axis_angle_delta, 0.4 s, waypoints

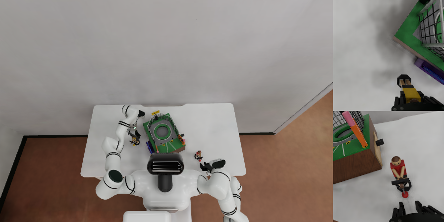R 192 -258 48, 54 38 -75, 30 -92 -25, 29. L 358 223 165, -12 6 -99, -51 -86 1, 31. Camera -129 -25 1441, 48 2 -88, -1 -100 -2

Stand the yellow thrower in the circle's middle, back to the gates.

right position: 0.0 0.0 0.0; gripper: 2.9
left position: 0.6 -2.5 6.4; rotation: 0.02 -0.02 -1.00 17.1; gripper: 1.9
